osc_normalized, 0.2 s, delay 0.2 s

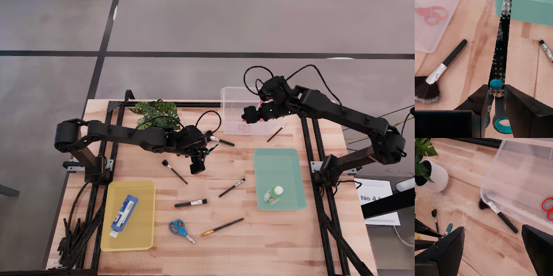R 174 -132 238, 24 61 -76, 45 -76 -47, 49. L 74 26 128, 17 -64 -75, -97 -24 -2, 14. Camera -296 18 1035, 43 0 -90, 1 -100 0

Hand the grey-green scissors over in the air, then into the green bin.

[-0.196, 0.058, -0.052, 0.236, -0.294, 0.262, 0.06, -0.037, -0.082, 0.049, -0.306, -0.019, -0.038, 1.00]
